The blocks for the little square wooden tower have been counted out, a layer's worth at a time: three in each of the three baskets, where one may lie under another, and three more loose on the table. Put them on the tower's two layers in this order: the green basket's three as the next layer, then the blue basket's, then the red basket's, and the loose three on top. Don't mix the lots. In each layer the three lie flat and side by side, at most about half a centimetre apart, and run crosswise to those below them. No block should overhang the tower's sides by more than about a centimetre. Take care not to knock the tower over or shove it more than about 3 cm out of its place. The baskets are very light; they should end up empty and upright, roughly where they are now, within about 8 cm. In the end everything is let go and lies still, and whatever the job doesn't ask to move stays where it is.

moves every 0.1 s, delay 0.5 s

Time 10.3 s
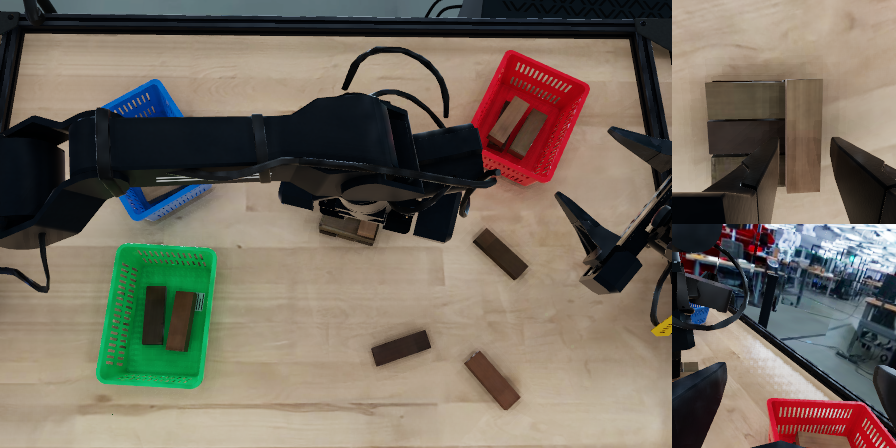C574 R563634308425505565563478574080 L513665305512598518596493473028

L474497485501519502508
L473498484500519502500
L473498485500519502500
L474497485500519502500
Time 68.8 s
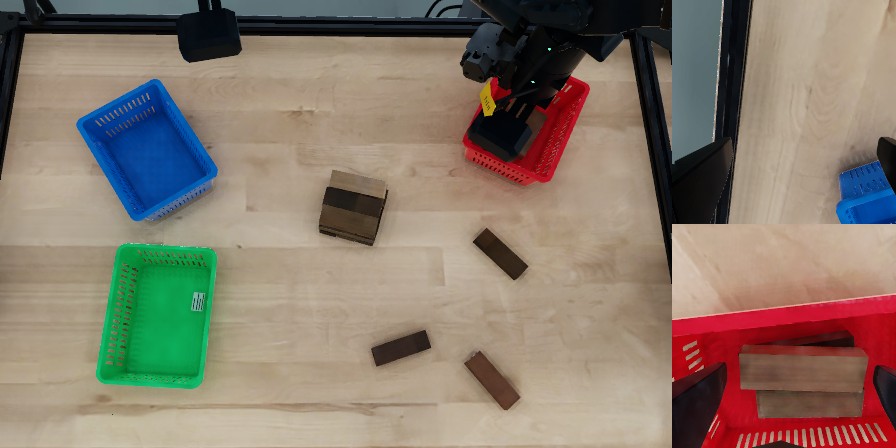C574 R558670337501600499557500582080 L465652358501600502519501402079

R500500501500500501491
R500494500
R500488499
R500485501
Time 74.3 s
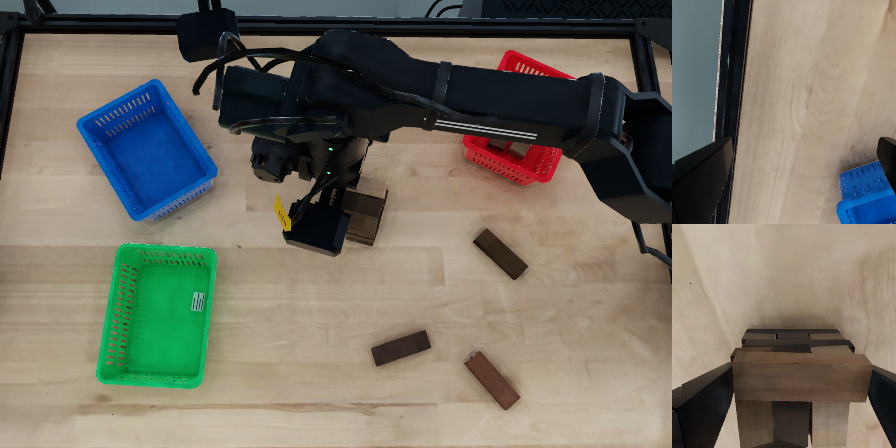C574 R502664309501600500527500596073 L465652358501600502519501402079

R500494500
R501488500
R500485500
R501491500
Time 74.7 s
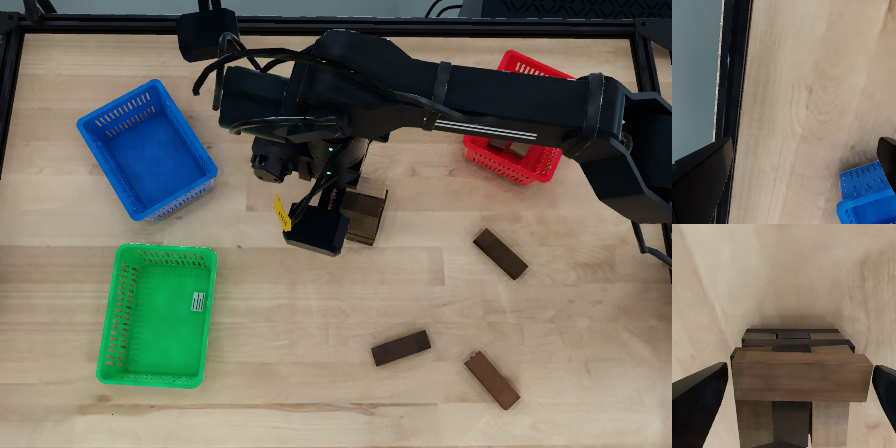C574 R502664309501600500527500596079 L465652358501600502519501402079

R500497500
hold
hold
R501500503
R507499510500501500500
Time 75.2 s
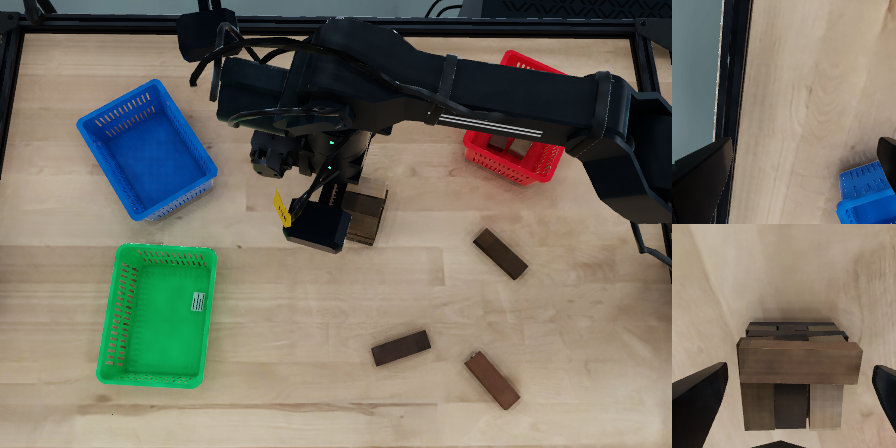C574 R502660309501600500527500596079 L465652358501600502519501402079

R515498518
R523496527501502500500
R531496531501503500500
R539497534500503500500
R545498534500503500500
R551500532500503499500
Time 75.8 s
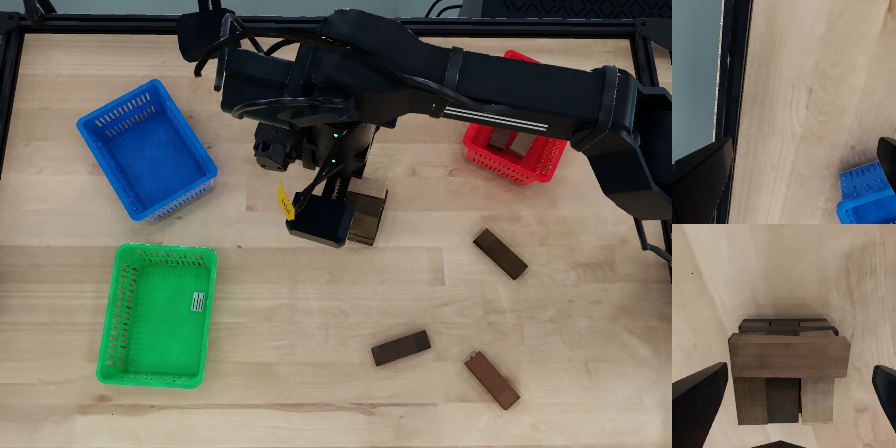C574 R504659312501600499529500596079 L465652358501600502519501402079

R554501527501504499500
R556504522500504499500
R555506517500503500500
R551506511500502500500
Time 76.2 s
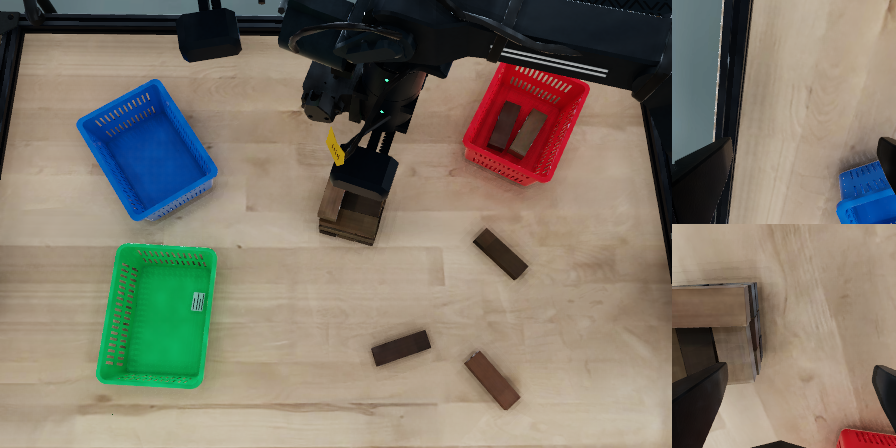C574 R514658322501600499532500595079 L465652358501600502519501402079

R546506506501502500500
R538507503500502500500
R529506501
R517503500500501500500
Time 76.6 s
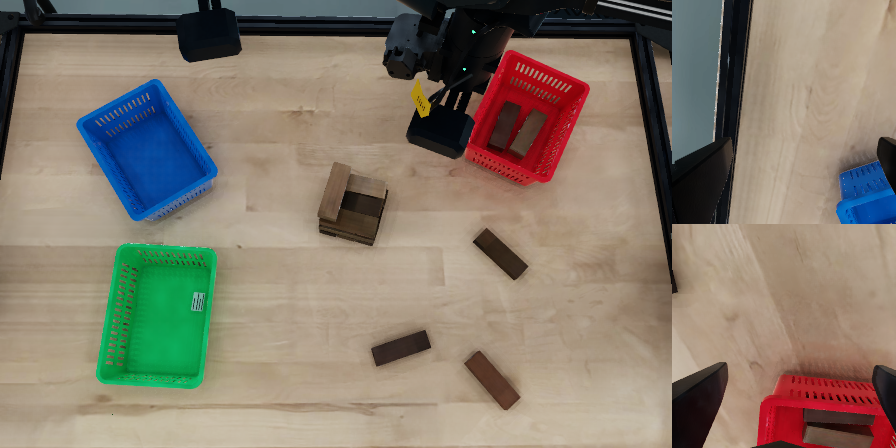C574 R538658335501600499537501593079 L465652358501600502519501402079

R507501499
hold
hold
hold
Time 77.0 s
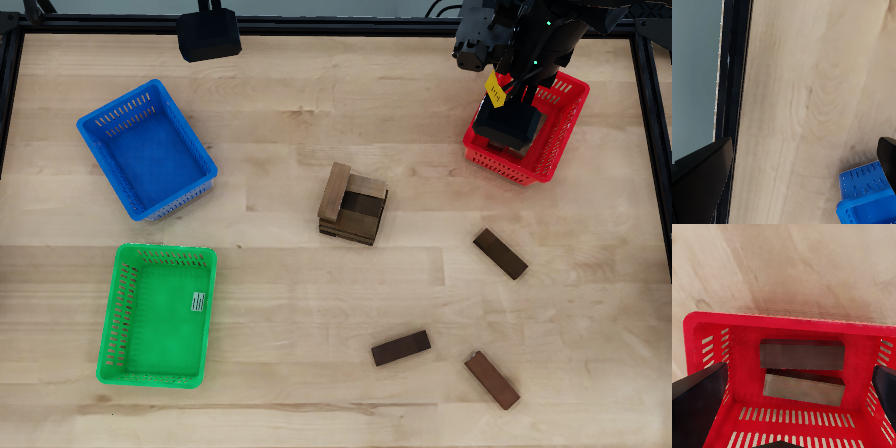C574 R555660337501600499540501592079 L465652358501600502519501402079

hold
R500506500
R499512500
R499515500
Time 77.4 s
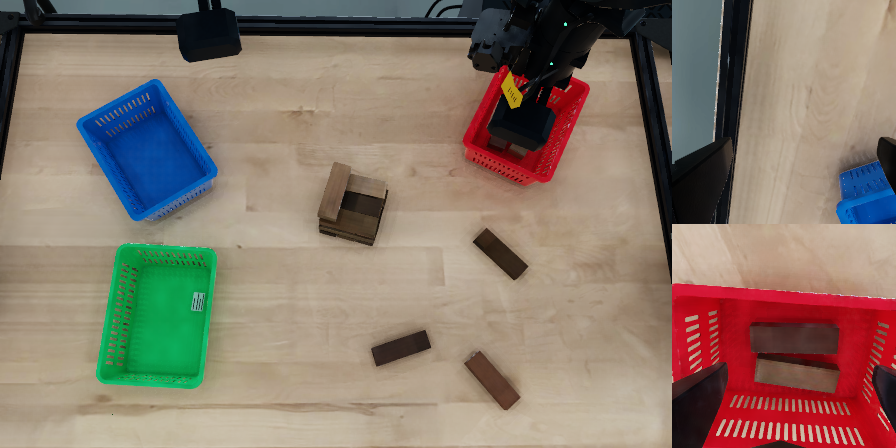C574 R558660337501600499541501591079 L465652358501600502519501402079

R500515500
R500510499
R500510500
R500512500
R500515500
R500515500
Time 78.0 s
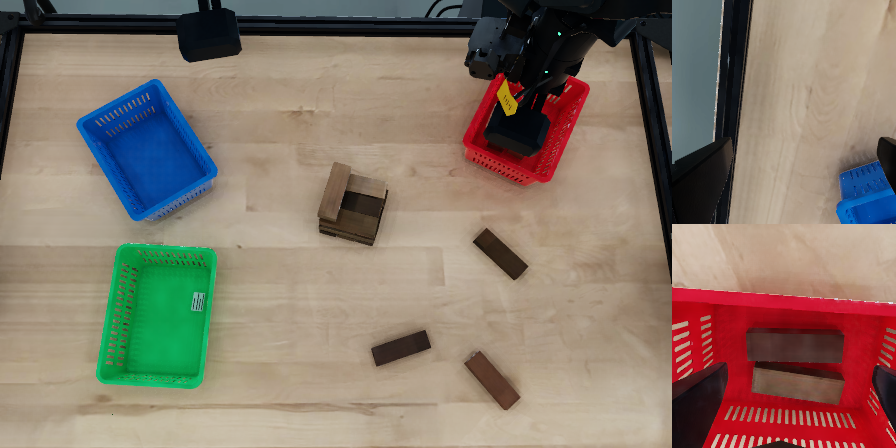C574 R558665337501600499541501591079 L465652358501600502519501402079

R500515500
R500515499
R500509500500500499479
R500503500500500499479
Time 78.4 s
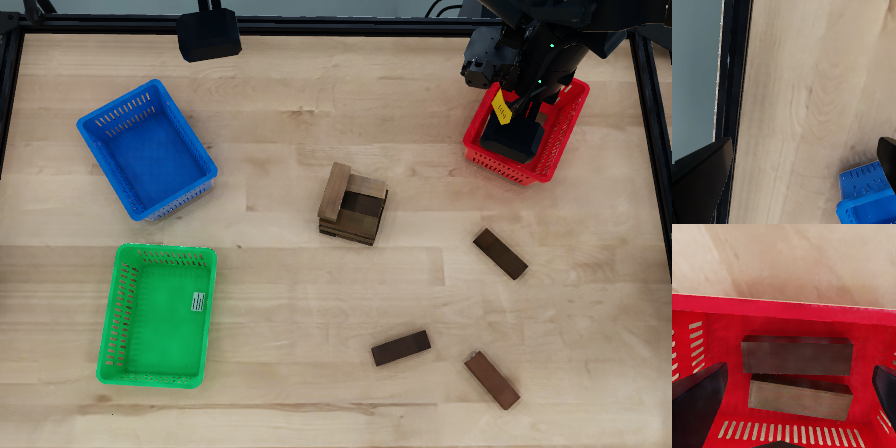C574 R558669337501600499540501591079 L465652358501600502519501402079

R500500500500501500486
R500500501500501500490
R500500500500500500491
R499500501500500500491
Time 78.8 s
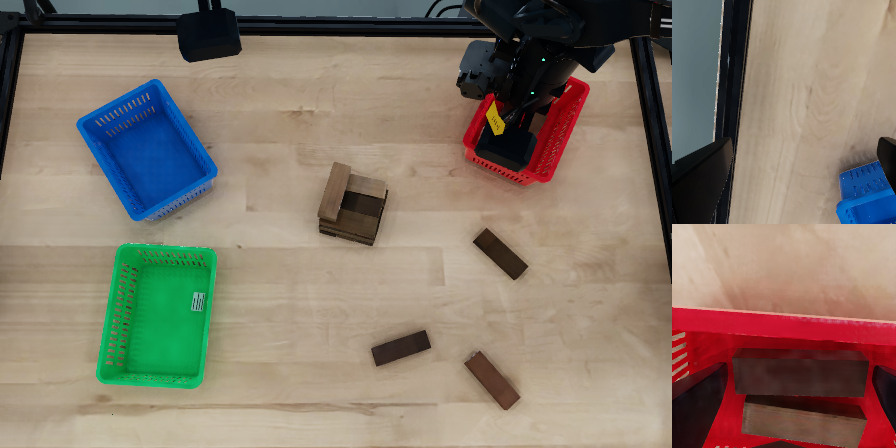C574 R558675337501600499540501591075 L465652358501600502519501402079

R500494500
R500487500
R500486500
R500486500
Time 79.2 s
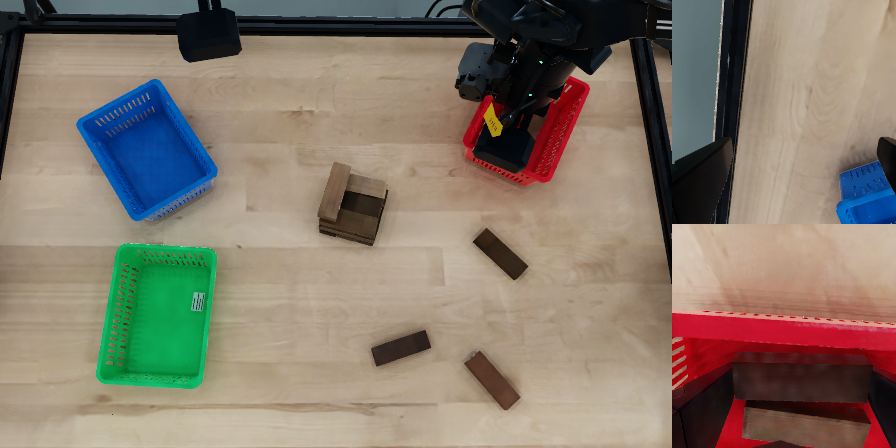C574 R558675337501600499541501591068 L465652358501600502519501402079

R499485500
R500485500
R500486500
R500486499
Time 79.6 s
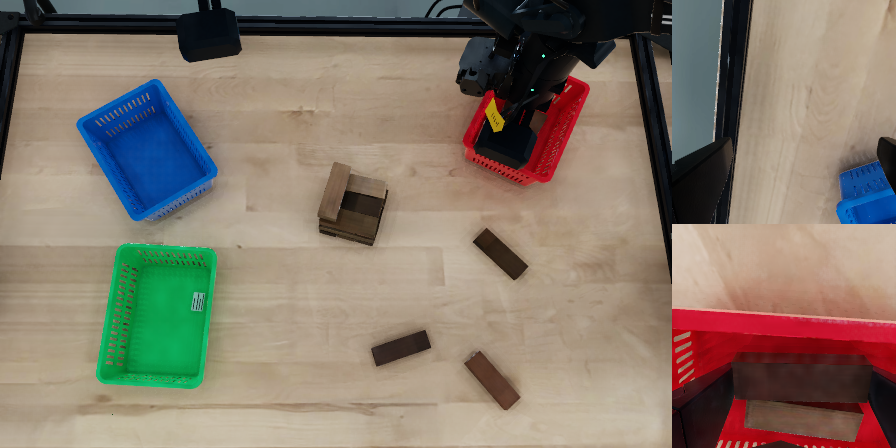C574 R558672337501600499541501591068 L465652358501600502519501402079

R500486500
R501486500
R500485500
R501486500
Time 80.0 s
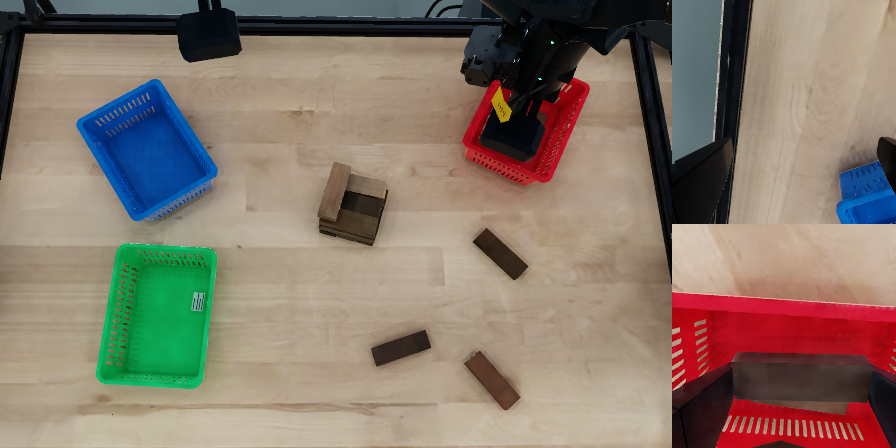C574 R558667337501600499541501591068 L465652358501600502519501402079

R501492500
R500497500
hold
hold
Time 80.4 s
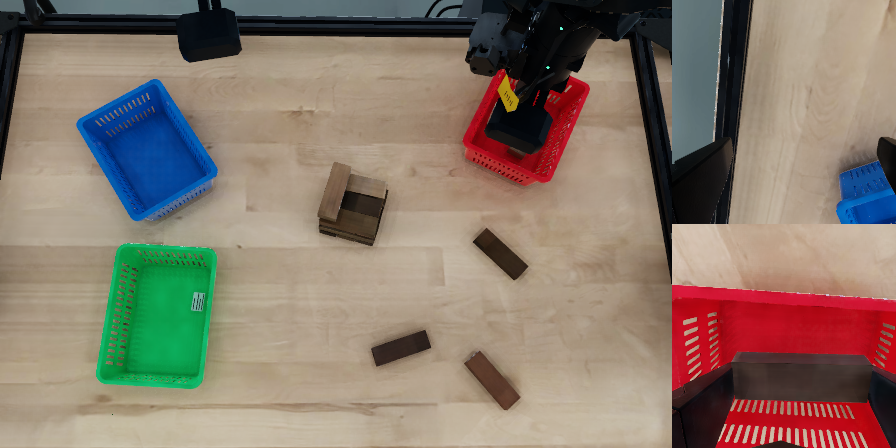C574 R558661337501600499541501591068 L465652358501600502519501402079

R495499499
R483498497500499500490
R467496494500497501490
R453495489500496501490
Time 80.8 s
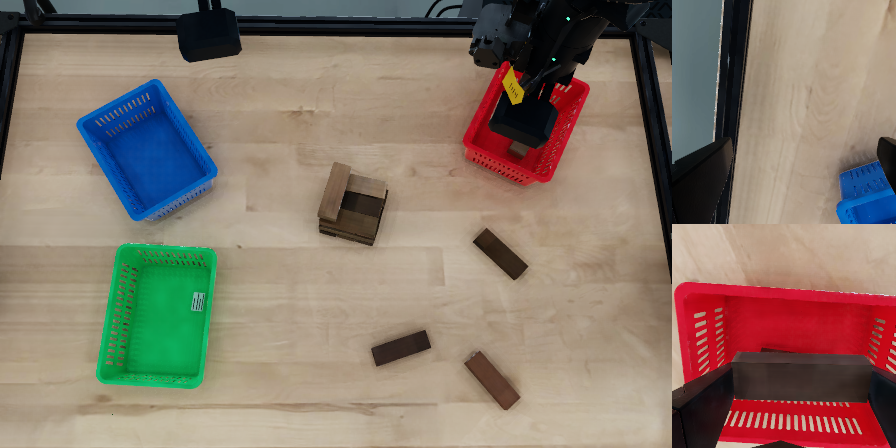C574 R558658337501600499541501591068 L465652358501600502519501402079

R443494482500496500490
R437495474500496500490
R436498466500496500490
R440501460500496501490
R446502456500496501490
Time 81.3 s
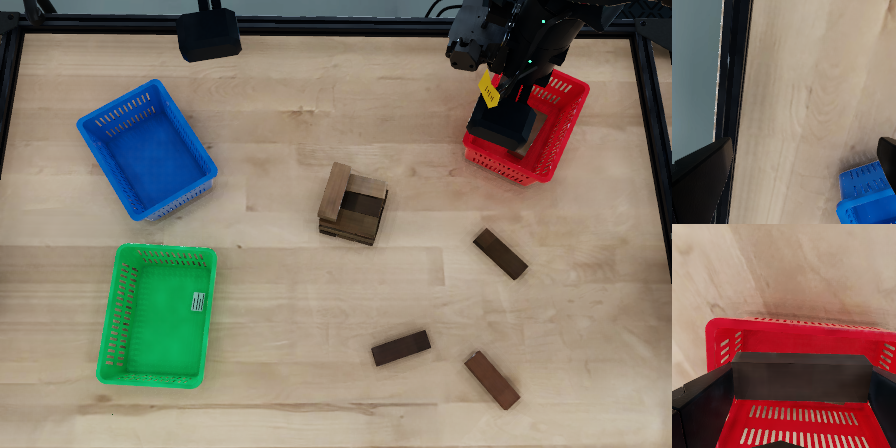C574 R549657335501600499538500592068 L465652358501600502519501402079

R456503458499496500490
R469503466
R483503479
R493501491
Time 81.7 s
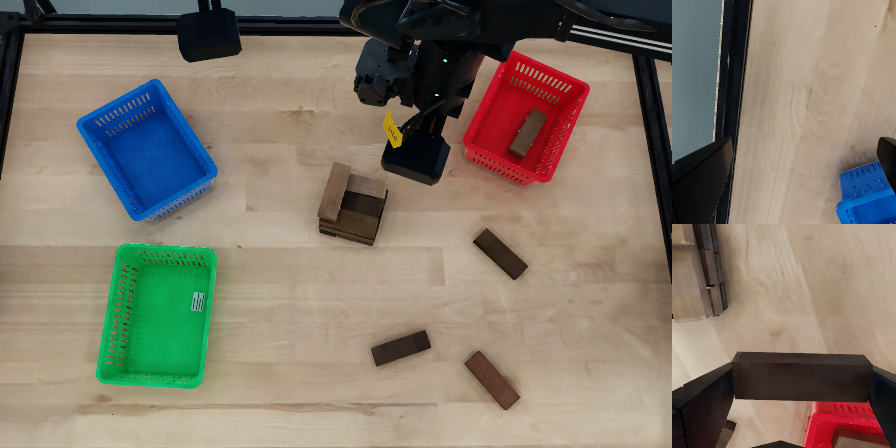C574 R525656324501600500533500595068 L465652358501600502519501402079

R498500499
hold
hold
hold
